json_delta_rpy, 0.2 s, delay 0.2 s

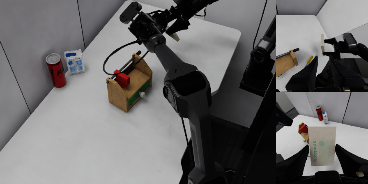R 358 -214 203, 57 60 -56, 59 -78 -23, 75. L 354 -111 276, 12 -77 -62, -46 -60 65, 33. Camera -14 731 1023, 30 -57 -77, -89 -46 0

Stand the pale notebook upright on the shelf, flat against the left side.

{"right": {"position": {"x": -2.7, "y": 2.2, "z": 2.7}, "rotation": {"roll": 0.6, "pitch": -0.5, "yaw": 0.7}, "grip": 0.61}, "left": {"position": {"x": 0.3, "y": -5.4, "z": 2.1}, "rotation": {"roll": -0.6, "pitch": 0.5, "yaw": 0.3}, "grip": 0.34}}
